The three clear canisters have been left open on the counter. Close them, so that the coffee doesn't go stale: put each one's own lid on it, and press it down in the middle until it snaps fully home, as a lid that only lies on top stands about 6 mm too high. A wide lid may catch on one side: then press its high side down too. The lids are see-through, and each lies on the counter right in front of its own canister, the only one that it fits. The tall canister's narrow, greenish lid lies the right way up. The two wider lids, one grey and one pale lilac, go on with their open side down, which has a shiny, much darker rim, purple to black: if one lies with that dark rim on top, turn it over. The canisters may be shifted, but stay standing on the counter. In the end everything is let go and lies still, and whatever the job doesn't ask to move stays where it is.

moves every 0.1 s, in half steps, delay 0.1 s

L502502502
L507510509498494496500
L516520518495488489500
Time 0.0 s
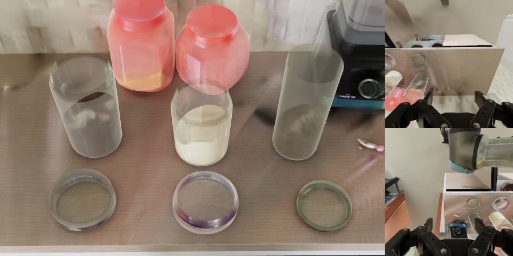C552 R606627317496589546400496498088 L388623344500587549400500500087

L527534529492482483500
L538550540488474477500
L547566551485466472500
L556580560481458468500
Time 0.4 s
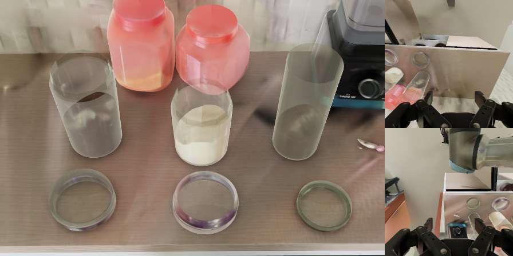C552 R606627317496589546400496498088 L391626347502589546400506493087

L563594567476450463500
L569608570472442459500
L573620572469436456500
L577632571467430456500
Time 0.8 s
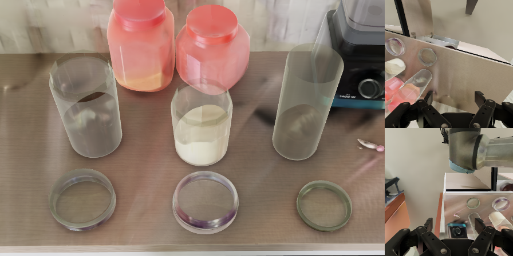C552 R606627317496589546400496498088 L400639356508592538407521469087

L577642569463426456500
L578648563461424455500
L576654557458422457500
L575656550456420459500
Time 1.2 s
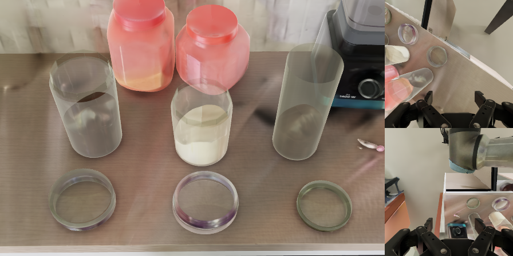C552 R606627317496589546400496498088 L408653364515595528424529443087

L572656544454420463500
L567654535453420467500
L563650529453424469500
L558644520455426473500
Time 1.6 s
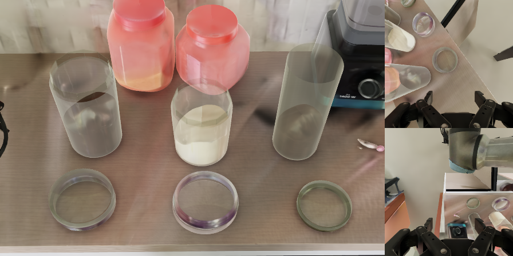C552 R606627317496589546400496498088 L417672369523596517452526416087

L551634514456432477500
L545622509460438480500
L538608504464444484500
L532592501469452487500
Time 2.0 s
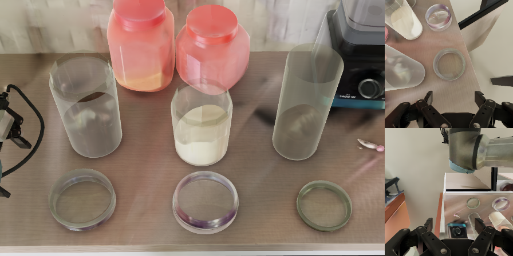C552 R606627317496589546400496498088 L423688371530595507481513403087

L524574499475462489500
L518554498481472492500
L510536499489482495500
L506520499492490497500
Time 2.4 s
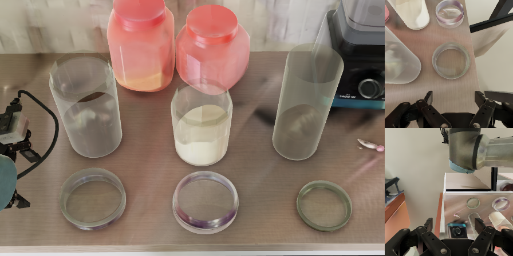C552 R606627317496589546400496498088 L426698372533594502498502400087

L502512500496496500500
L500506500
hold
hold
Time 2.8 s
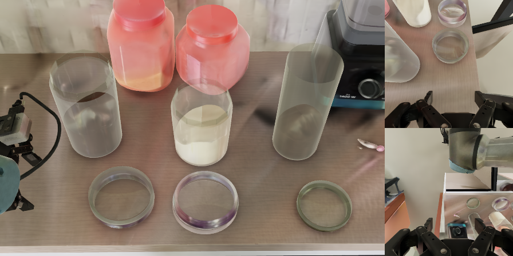C552 R606627317496589546400496498088 L427699371534594501501500400087

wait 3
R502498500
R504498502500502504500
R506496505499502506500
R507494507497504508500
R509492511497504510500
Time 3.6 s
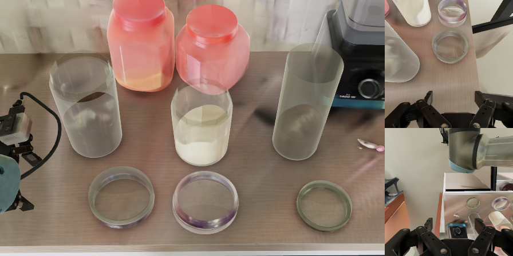C552 R606627317495589546400495498088 L427700372534594500501500400087

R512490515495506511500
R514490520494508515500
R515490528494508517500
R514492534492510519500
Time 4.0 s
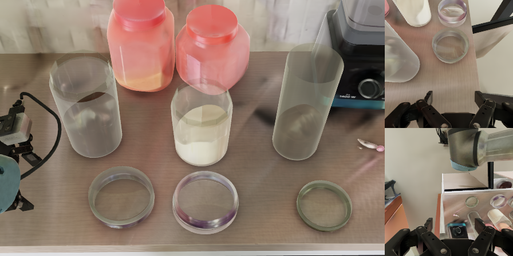C552 R607626319492589545400490501088 L427700372534594500501500400087

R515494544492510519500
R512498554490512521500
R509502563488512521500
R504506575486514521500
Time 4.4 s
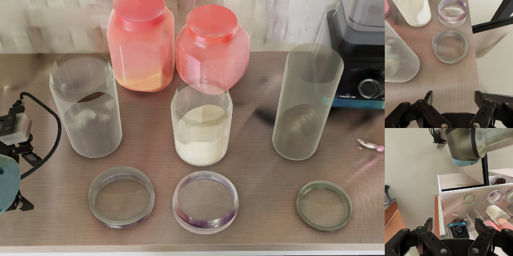C552 R609625323486590542402482506088 L427700372534594500501500400087

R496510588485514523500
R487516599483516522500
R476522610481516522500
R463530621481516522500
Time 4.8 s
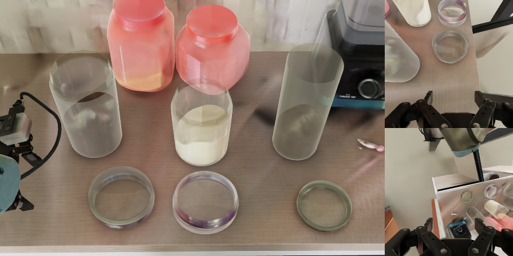C552 R609627335479590537405472514088 L427700372534594500501500400087

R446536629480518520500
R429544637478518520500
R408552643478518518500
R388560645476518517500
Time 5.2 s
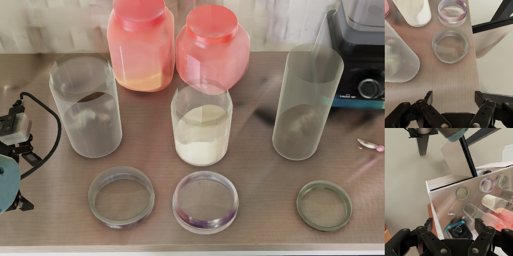C552 R603631348474591532409466522088 L427700372534594500501500400087

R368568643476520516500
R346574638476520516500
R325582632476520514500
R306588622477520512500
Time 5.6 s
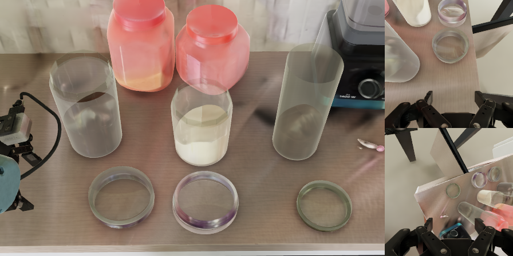C552 R586640367469592524414462534088 L427700372534594500501500400087

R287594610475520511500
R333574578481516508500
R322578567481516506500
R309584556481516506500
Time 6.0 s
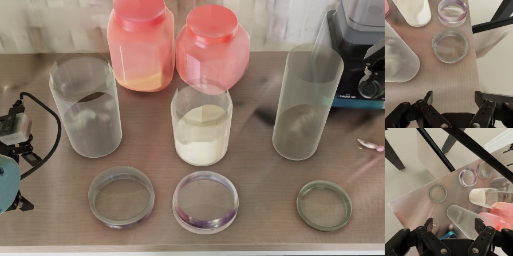C552 R566649379467593518418462543088 L427700372534594500501500400087

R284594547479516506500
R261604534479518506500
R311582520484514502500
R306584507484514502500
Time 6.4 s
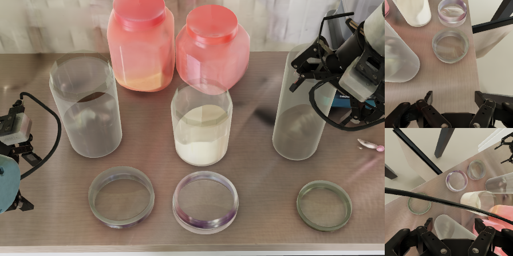C552 R538661385466593512423465553088 L427700372534594500501500400087

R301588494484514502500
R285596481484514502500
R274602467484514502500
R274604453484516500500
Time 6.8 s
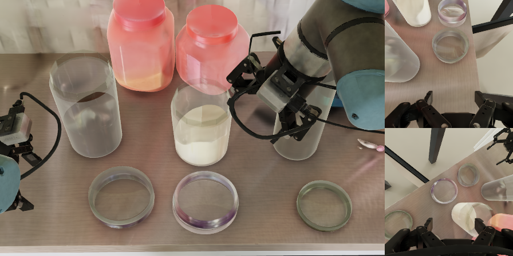C552 R518670385465593508426468559088 L427700372534594500501500400087

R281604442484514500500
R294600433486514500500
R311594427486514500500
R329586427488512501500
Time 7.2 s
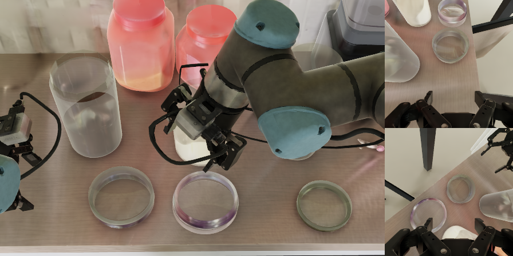C552 R489684377466594503430472566088 L427700372534594500501500400087

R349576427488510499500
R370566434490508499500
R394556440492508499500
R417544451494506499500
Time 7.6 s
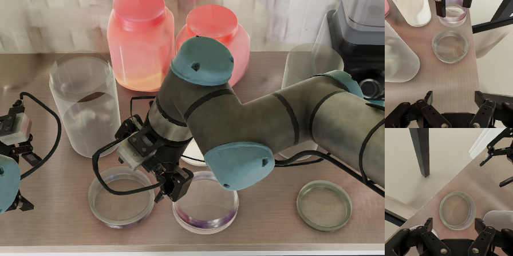C552 R473692370466594501433475570088 L427700372534594500501500400087

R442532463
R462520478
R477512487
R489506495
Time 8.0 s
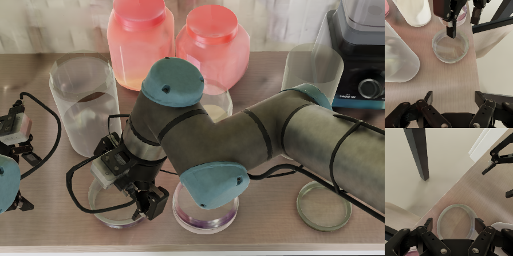C552 R465697365466594499434477572088 L427700372534594500501500400087

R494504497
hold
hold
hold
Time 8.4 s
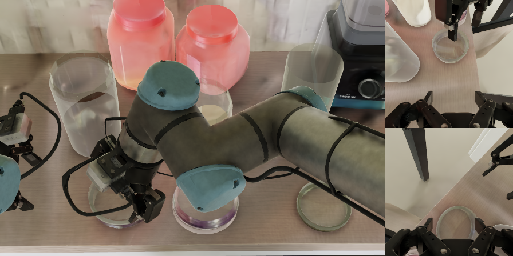C552 R464697364466594499434477572088 L427700372534594500501500400087

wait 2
R510500505500500500472 L512500501500500500472
R517502510500500500472 L522502500500500500472
R529506515496514500472 L530502501500500500472
R536508518490526501490 L538504504
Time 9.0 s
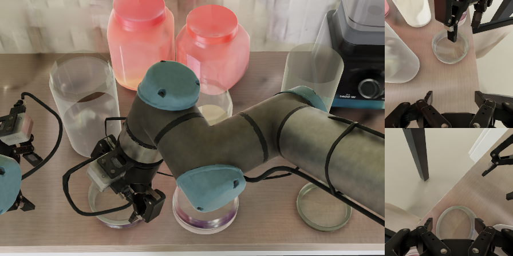C552 R464697365466594500434477572081 L428700372534594500501500400080

R532506516490526501486 L530504503500500500486
R534504516488534501500 L532504503
R536504516486540500500 L534504504
R531504513488534501500 L528504503
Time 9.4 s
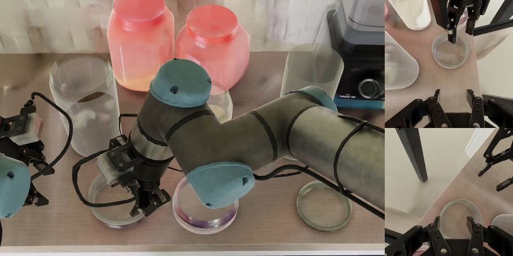C552 R468699367466594499443480579060 L432700372534594500501500400059

R532504516486538500500 L530504503
R534506516486542500500 L532504503
R529504513488534501500 L528502503
R532504516486538500500 L530502503
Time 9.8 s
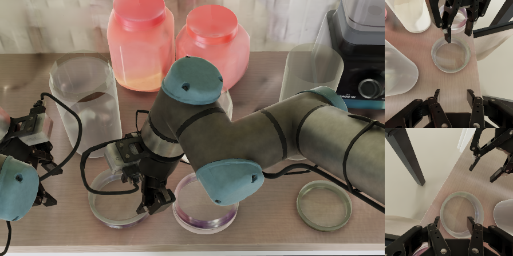C552 R472699369466594499456485588060 L435700372534594500501500400059

R534504516486542500500 L532502505
R531504513488534501500 L528502505
R532504516486538500500 L530504505
R534506516484542500500 L534504504
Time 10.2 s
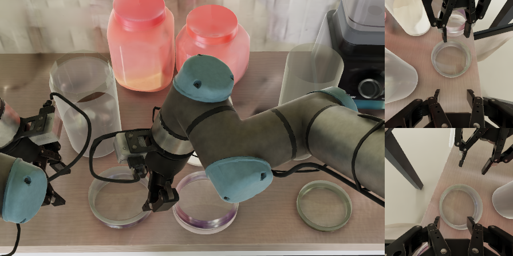C552 R475700371466594500471490595060 L439700372534594500501500400059

R529504513488534501500 L528504503
R533504514486538500500 L530504503
R536506516484542500500 L532504503
R531504513488534499500 L528502505
